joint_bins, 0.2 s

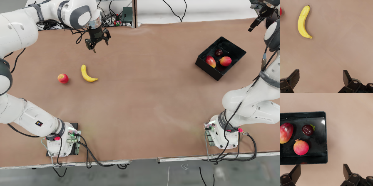R joints -25 19 -1 -92 2 111 -64, 601 -804 290, 0 1 -100, 64 -77 0, 84. L joints -33 -6 -4 -117 -1 111 -73, 427 225 342, -1 0 -100, 62 -78 -1, 84. Camera -249 9 1076, 44 -1 -90, -4 -100 -1

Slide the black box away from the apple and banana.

128 128 128 128 128 128 128 255 128 128 128 128 128 128 128 255
